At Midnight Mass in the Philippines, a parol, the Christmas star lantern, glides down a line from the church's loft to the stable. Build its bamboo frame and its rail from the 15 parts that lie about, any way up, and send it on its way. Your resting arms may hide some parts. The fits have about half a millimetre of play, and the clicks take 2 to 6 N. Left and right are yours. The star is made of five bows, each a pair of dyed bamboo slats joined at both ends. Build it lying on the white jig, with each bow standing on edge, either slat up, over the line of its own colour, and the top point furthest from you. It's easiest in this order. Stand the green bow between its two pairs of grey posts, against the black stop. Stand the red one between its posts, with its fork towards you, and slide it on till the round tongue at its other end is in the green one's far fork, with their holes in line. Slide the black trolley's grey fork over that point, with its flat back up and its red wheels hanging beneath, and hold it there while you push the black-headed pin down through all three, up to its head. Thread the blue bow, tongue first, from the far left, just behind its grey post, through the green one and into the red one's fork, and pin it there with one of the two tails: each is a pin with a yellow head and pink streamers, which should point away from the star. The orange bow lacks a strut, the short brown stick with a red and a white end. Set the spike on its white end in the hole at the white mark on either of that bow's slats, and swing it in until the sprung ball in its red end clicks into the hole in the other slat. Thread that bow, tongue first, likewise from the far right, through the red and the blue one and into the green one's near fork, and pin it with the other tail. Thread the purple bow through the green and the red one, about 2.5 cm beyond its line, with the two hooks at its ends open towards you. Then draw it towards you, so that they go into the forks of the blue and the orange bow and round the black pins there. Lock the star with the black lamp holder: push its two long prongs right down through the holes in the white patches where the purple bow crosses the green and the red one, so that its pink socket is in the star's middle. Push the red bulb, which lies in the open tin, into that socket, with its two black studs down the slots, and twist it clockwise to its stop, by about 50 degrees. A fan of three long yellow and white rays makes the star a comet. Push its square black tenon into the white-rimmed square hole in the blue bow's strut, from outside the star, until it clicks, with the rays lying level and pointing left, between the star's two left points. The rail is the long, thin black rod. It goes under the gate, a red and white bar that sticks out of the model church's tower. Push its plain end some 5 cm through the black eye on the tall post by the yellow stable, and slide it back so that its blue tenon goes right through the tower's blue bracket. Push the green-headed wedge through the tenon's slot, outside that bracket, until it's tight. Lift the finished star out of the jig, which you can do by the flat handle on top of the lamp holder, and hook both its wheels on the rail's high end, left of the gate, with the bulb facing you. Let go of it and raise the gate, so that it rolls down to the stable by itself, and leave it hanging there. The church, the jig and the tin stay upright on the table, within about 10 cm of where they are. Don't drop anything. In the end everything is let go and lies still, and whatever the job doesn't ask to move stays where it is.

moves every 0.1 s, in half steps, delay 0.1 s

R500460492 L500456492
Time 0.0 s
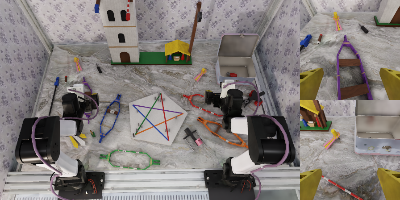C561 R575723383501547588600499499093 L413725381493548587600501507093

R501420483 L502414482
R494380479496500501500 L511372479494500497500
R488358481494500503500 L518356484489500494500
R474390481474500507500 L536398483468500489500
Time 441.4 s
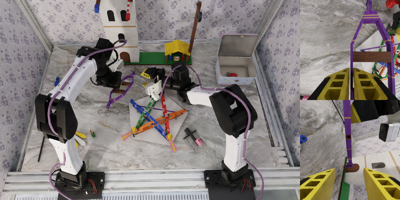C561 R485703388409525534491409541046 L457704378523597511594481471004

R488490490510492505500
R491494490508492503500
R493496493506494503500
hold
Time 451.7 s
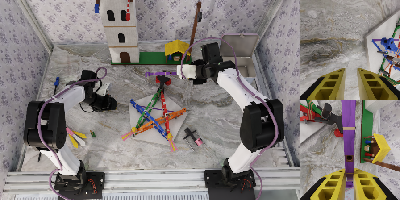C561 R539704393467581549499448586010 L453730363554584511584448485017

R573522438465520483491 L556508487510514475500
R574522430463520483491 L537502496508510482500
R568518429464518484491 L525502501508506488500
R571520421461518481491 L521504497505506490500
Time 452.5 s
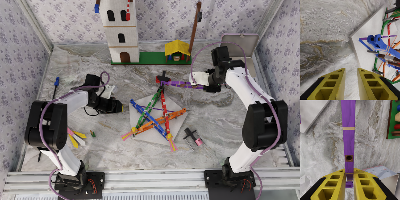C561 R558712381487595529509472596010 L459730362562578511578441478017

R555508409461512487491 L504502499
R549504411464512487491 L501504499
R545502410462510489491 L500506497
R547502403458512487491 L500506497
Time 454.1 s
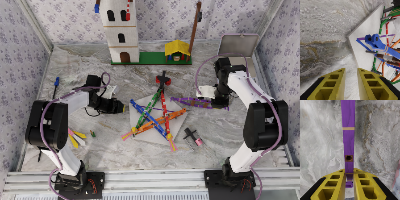C561 R566720364501600505519495598010 L460731362563577510577440477017

R488524473483500496491
R494522473483500496491
R500518473483500496491
R504516472482500498491
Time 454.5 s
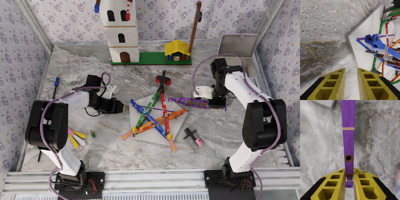C561 R564722364501600505520495598010 L460731362563577510577440477017

R503514470482500498491
R504514469482500498491
R504514469482500498491
R503510470485500498491
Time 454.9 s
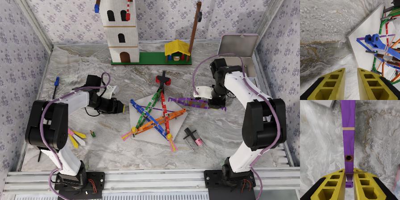C561 R564723364501600504520496598010 L460731362563577510577440477017

R504506472485500498491
R504502475487500498491
R502502479490500498491
R502500487
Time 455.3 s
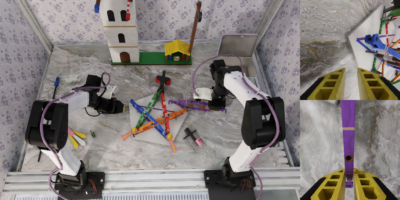C561 R565724361501600498520501598010 L460731362563577510577440477017

R500498494
hold
hold
hold
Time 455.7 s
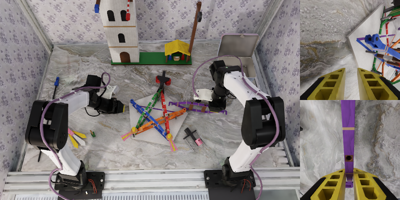C561 R565724360502600497520503598010 L460731362563577510577440478017

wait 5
R486500505
R470500509
R458500514
R455500517
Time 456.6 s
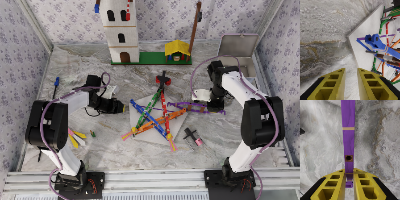C561 R561724360502600496518503598010 L460731362563577510577440478017

R457498521
R457496521
R457496521
R458496519
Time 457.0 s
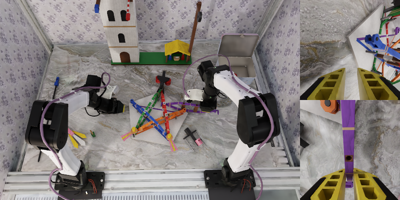C561 R554725361503600496518503598010 L460731362563577510577440478017

R472496514
R475496515
R477496513
R472496514
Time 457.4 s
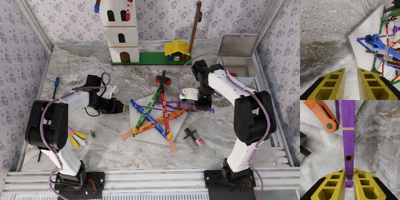C561 R550725363503600497519503598010 L460731362563577511577440478017

R478496512
R483496511
R483496511
R481496512
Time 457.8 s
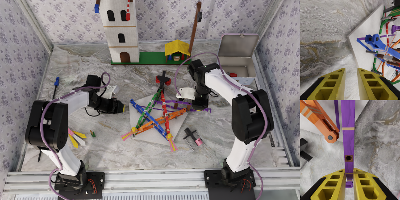C561 R547725363503600497519502598010 L460731362563577511577440478017

R478496512
R481496512
R487496509
R491496508
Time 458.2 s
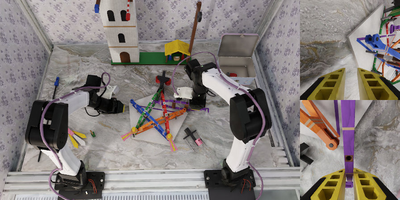C561 R545725364503600497519502598010 L460731362563577511577440478017

R494496508
R494496508
R494496508
R495498507
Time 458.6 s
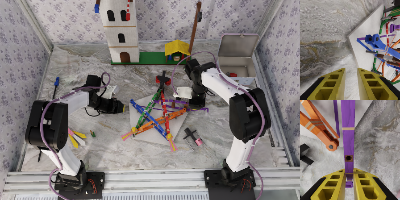C561 R545724364503600497520502598010 L460731362563577511577440478017

R497498503
hold
hold
R490500501
R481500503
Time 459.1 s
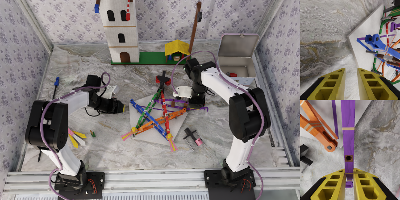C561 R544724365503600498520502598010 L460731362563577511577440478017

R476500503500502500491
R473500503
R474500502
R476500503503502500491
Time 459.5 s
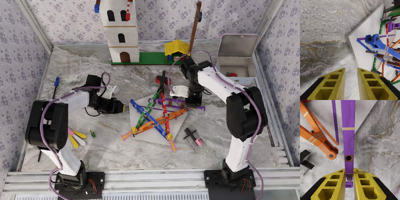C561 R540724366503600498520502598010 L460731362563577511577440478017

R474500502
R473500503
R467502506
R467504509
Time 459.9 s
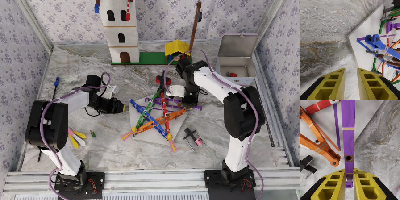C561 R535724366503600499519501598010 L460731362563577511577440478017

R471502507
R473502506
R473502506
R473502506
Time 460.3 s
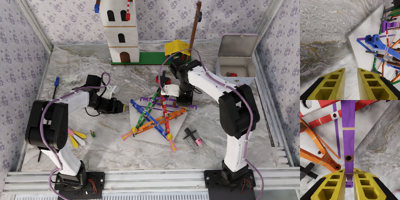C561 R530724367502600499520500598010 L460731362563577511577440478017

R473502506
R473502503
R473500503
R474502502
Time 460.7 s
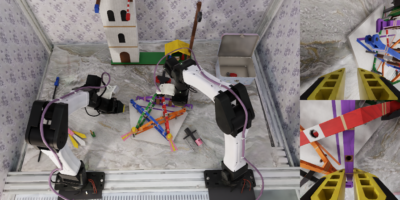C561 R526724368502600499520500598010 L460731362563577511577440478017

R481502503
R486502502
R486502502
R483502502
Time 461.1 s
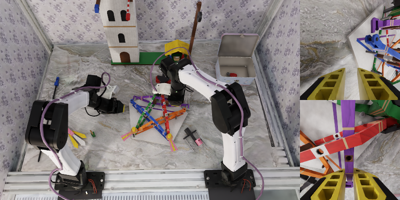C561 R523724369502600499520500598010 L460731362563577511577440478017

R486502502
R493502498
R497502494
R500502494
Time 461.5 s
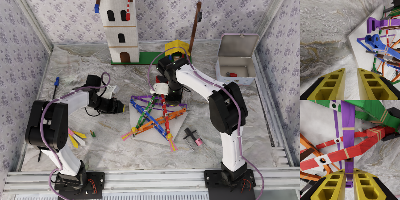C561 R521724369502600499520500598010 L460731362563577511577440478017

R500502494
R500502494
R499502496
R499502496
R502502496
hold
hold
R500502497
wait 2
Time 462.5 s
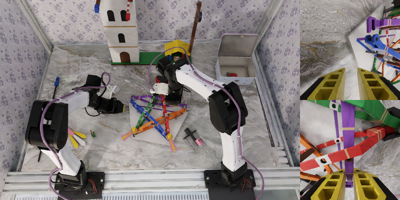C561 R520724369502600499521500598010 L460731362563577511577440478017

hold
hold
R500502497499498499514
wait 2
R501498504500500500491
R505496506501502501491
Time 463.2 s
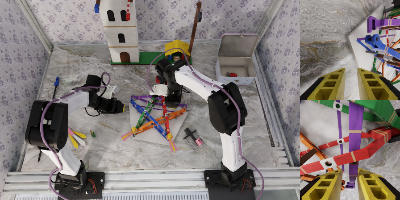C561 R520725368503600498520501598018 L460731362563577511577440478017

R505496506501502501495
R503496506
R500496503
R500496503
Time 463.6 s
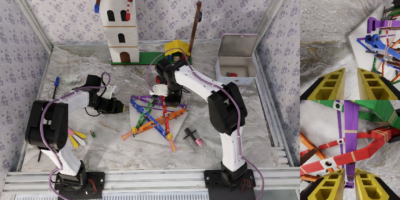C561 R520725368503600498520501598014 L460731362563577511577440478017

R500498503
R500498503
R500498503
R500498503
R500498503
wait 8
R499498501500500500486
R499498501500500500487
R499498501500500500491
R499498501500500500491
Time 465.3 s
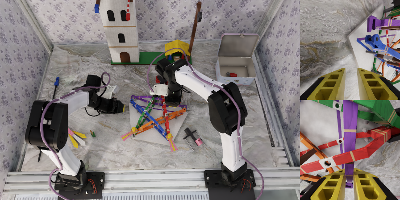C561 R520725368503600498520501598010 L460731362563577511577440478017

R499498501500500500491
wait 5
R499498501496498501491
R500500503491496502491
R500502500490494504491
R501510499489494502491
R500512494490496501491
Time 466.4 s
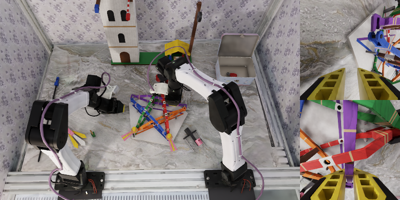C561 R520723368501600496519504598010 L460731362563577511577440478017

R499510493492496500491
R499510493494498500491
R499510493494498500491
R499512493494498500491
R500512492494498500491
R500510492494498500491
R499510493494498500491
R502510493
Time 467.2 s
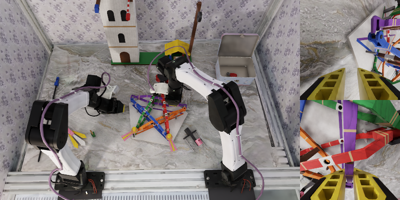C561 R520724368501600495518505598010 L460731362563577511577440478017

R500508494
R500504494
R502502496
R502500496
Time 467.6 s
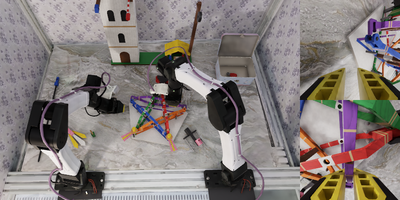C561 R520725368501600493518507598010 L460731362563577511577440478017

R502500496
R502500496
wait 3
R500502494
R499502493
R499502490
R499502487
R499500487
R501500486
R502500485
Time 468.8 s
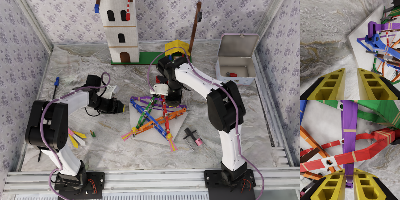C561 R520725367501600492518508598010 L460731362563577511577440478017

R502500485
R502500482
R501500480
R501500480
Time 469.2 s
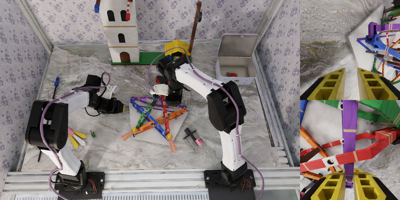C561 R520725367500600493518507598010 L460731362563577511577440478017

R501500480
R501500480
R502500482
R501500480
R502500482
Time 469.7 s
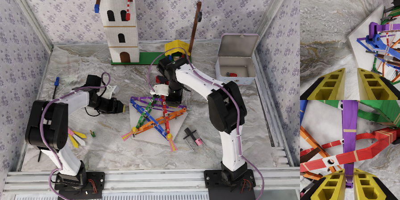C561 R520725367500600493518507598010 L460731362563577511577440478017

R501500483
R501500486
R500500489
R503500492
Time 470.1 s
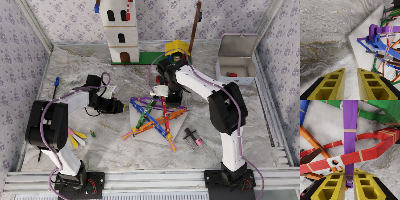C561 R520725365500600494518506598010 L460731362563577511577440478017

R505500493
R504500496
R504500496
R504500496
R504500496
R503500497
R503500497
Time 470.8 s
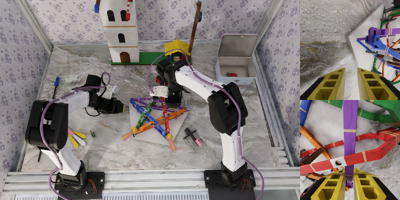C561 R520725365501600493518506598010 L460731362563577511577440478017

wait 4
R501500499
R500500497
hold
R499500496
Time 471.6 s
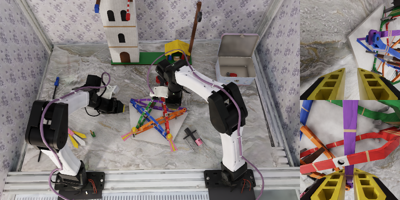C561 R520725364501600493518507598010 L460731362563577511577440478017

R499500493
R499500493
R499500493
R497500494
R499500493
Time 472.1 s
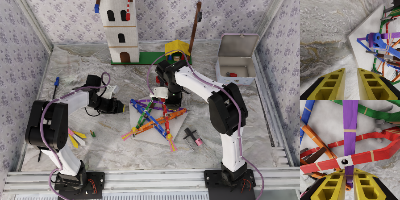C561 R520725363501600492517507598010 L460731362563577511577440478017

R499500496
hold
hold
hold
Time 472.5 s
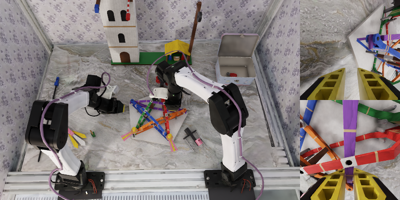C561 R519725362501600492518508598010 L460731362563577511577440478017

R499500501
hold
R496500501
R496500501
R496500501
R496500501
R496500501
R496500501
R496500501
R496500501
R497500503
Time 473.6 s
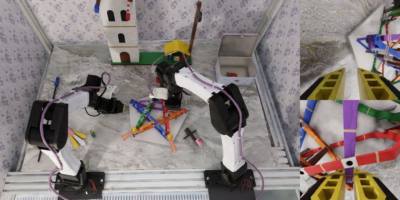C561 R519725362502600493518507598010 L460731362563577511577440478017

R497500503
R497500503
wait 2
R497500503
hold
R497500503501500501514
R497500503501500501509
R497488503501500501507
R498478510
R501436513
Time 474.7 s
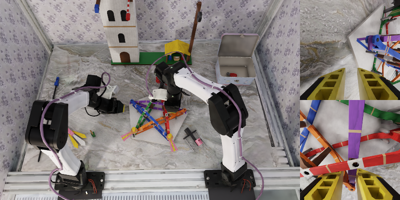C561 R519725361502600491517508598019 L460731362563577511577440478017

R501394516
R499406517
R504440510
R511478500
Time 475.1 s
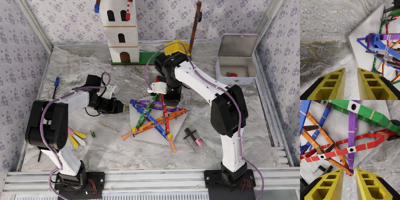C561 R518713362502600492517508598018 L460731362563577511577440478017

R507484507
R502486514506502503500
R501486518507502505500
R498486518507502505500
